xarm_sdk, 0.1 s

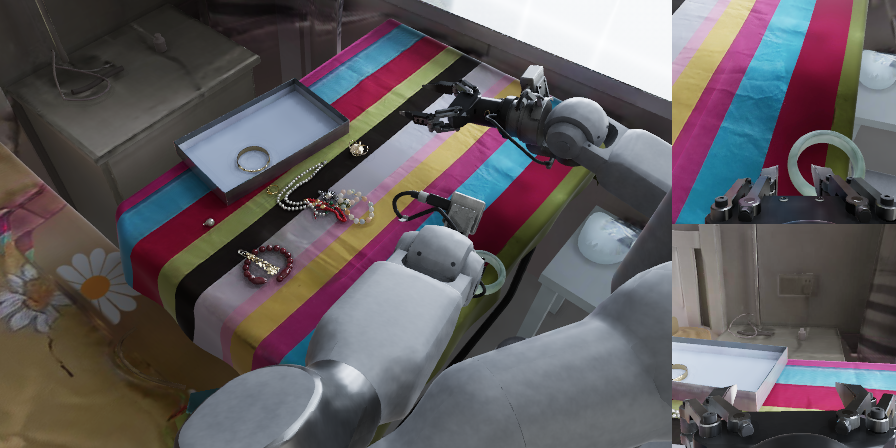R 544 -202 112, 96 15 -24, 16 -99 0, 88. L 292 9 58, 16 -62 -76, -97 -26 0, 30. Camera 79 547 841, 41 -46 -79, -75 -66 0
right.set_servo_cartesian([544.2, -201.8, 112.2, 179.8, -76.1, 9.3])
right.set_gripper_position(850)
left.set_servo_cartesian([291.9, 8.9, 58.5, 179.7, -40.1, -74.9])
left.set_gripper_position(286)

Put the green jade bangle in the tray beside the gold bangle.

left.set_servo_cartesian([294.6, -2.2, 39.8, 179.9, -40.3, -74.9])
left.set_gripper_position(281)
